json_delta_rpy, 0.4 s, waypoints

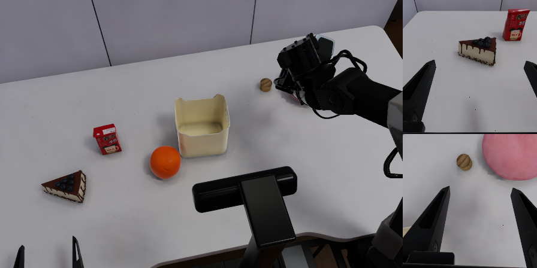R 386 -224 158, 71 -14 -69, -41 -88 -24, 57. L 124 333 108, 100 1 -5, 1 -100 0, 94. Camera -153 92 877, 52 -10 -85, -19 -98 0

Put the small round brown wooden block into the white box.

{"right": {"position": {"x": 74.3, "y": 40.3, "z": -76.4}, "rotation": {"roll": -7.4, "pitch": 9.6, "yaw": -12.6}, "grip": 0.60}}
